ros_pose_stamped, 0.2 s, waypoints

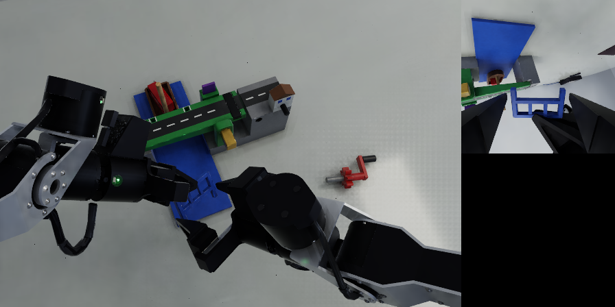R 264 7 140, 56 62 -55, -56 77 30, 82. L 291 21 163, 4 -69 -72, 55 62 -56, 6. Camera 109 2 636, 41 -9 -91, -22 -98 0
right_pose: {position: {x: 0.2643, y: 0.0070, z: 0.1398}, orientation: {x: -0.206, y: 0.857, z: 0.267, w: 0.389}}
right_gripper: {position: 0.0822}
left_pose: {position: {x: 0.2908, y: 0.0210, z: 0.1630}, orientation: {x: 0.258, y: 0.891, z: -0.353, w: 0.124}}
left_gripper: {position: 0.0063}

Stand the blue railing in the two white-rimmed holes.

right_pose: {position: {x: 0.2501, y: -0.0103, z: 0.1598}, orientation: {x: -0.211, y: 0.858, z: 0.265, w: 0.386}}
right_gripper: {position: 0.0836}
left_pose: {position: {x: 0.2899, y: 0.0207, z: 0.1633}, orientation: {x: 0.265, y: 0.889, z: -0.352, w: 0.124}}
left_gripper: {position: 0.0000}
